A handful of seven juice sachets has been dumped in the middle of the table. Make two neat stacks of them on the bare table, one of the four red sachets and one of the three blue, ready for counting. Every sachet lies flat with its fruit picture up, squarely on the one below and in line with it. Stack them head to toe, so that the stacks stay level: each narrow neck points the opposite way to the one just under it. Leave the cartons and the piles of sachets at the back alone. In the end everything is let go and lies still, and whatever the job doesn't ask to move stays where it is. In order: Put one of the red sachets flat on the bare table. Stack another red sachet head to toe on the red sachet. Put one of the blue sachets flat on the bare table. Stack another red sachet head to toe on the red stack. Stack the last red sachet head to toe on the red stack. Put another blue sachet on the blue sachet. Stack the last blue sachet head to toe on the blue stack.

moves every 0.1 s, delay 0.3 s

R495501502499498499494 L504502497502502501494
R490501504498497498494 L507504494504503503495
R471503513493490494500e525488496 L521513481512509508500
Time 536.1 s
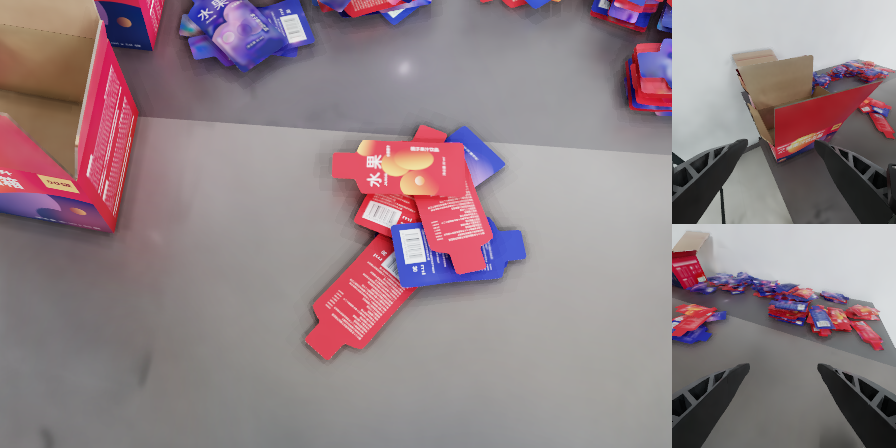C567 R614664304477557578595497530083e580655200 L387632324545557569583503444083e391618210

R454505520490483490500e540481501 L535520470520515512500
R440508523487478487500 L544526463523519514500
R435509526486477486500 L550527460525521516500e542521456
R433506528486475486500 L551527462524523516500e537512463
R435507528486476486500e541464568 L551527465522524517500
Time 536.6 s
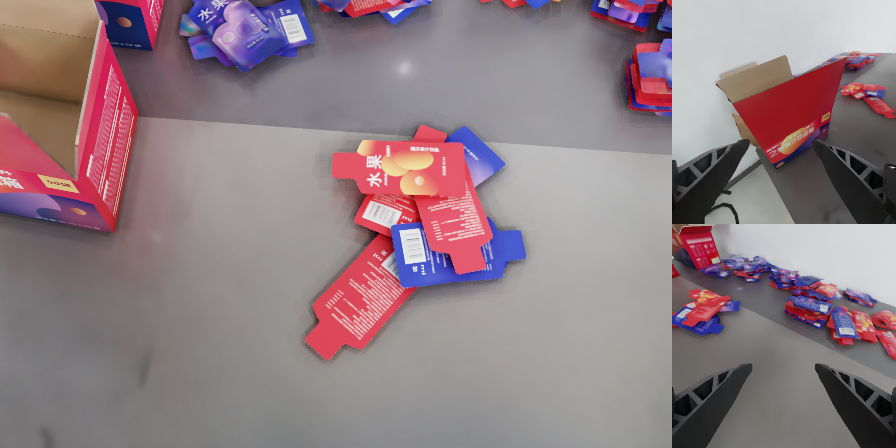C567 R600666310471569567588492546077e590649202 L397638315550547573571527435078e400627200

R437506528486477486500e527461579 L551524476517527518500
R438507528486476485500 L552523484512530519500
R438505530487476485500 L553518495508533522500e474486514
R437503531487477486500 L554517500505534523500e462479524
R437503531487477486500e458448588 L555516501504536524500
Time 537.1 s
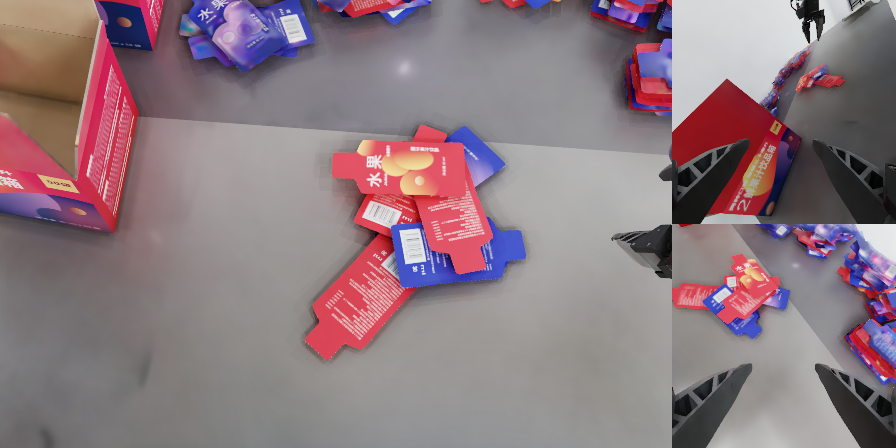C567 R567670324469590532559492581077e607634232 L423652298569538562522570432078e413634188

R441504532487477485500 L554516502503535524500
R450504531489479484500 L554515503504536525500
R454503527489482486500 L553515502504536525500e460459573
R473501520493489491500 L549513503503533522500e464439584
R491499513498496494500 L543514501503530521500
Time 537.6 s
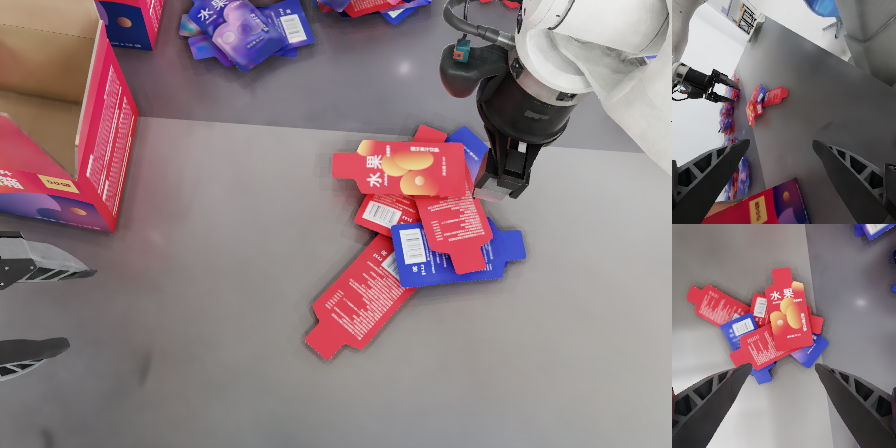C567 R534674338485599496518506598077e588615274 L450662297572567519450569448078e398626206

R501500506 L527510502502521516500e507506556
L520506503503516512500e512516541
L512501504502508506500e507509523
Re501493501 L503499503
Re501493501
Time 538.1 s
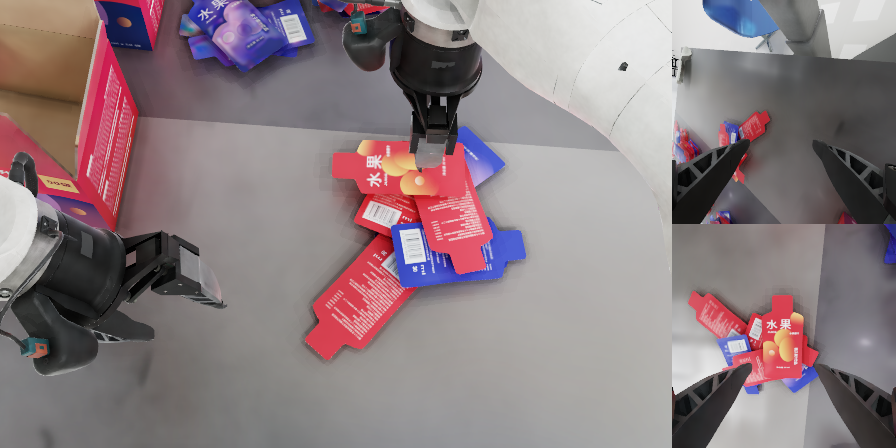C567 R523675345497599486505514599077e563602287 L470668297550586493414548484078e389614237

R503499502
hold
hold
hold
hold
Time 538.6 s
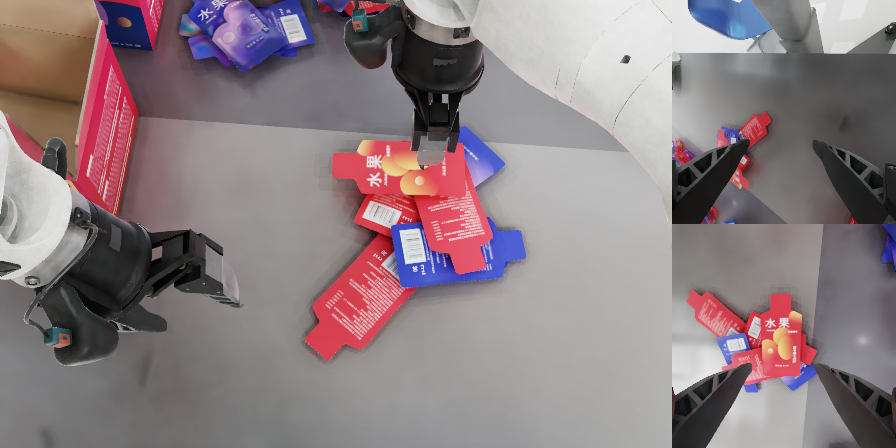C567 R523675345498599486505514599077e563601287 L472668298546588492412545488078e390616242

hold
hold
hold
hold
R499506499
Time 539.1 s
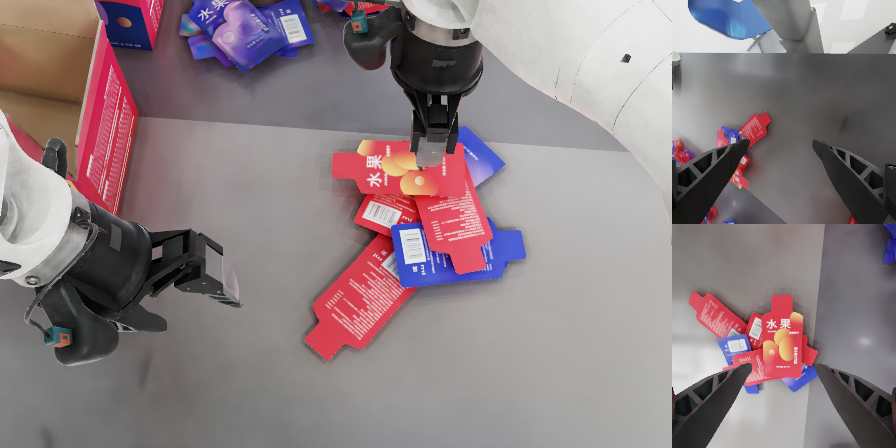C567 R523675345498599486505514599077e563601287 L472668298546588492412545488078e390616242

R498512498502500500500
R496524495503500499500
R495531494504499498500
R496528493e501507499
R499522495e499503499
R503513499
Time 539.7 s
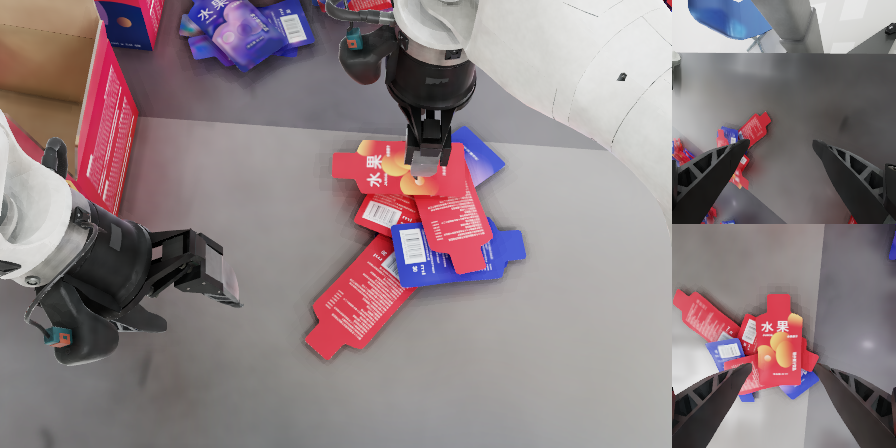C567 R522681345499600490505510599077e564603287 L472668298546588492412545488078e390616242

R500508499
R499505498500500500483
R499503499500500500483
R499502499500500500490
R500501499500500500495e500496501
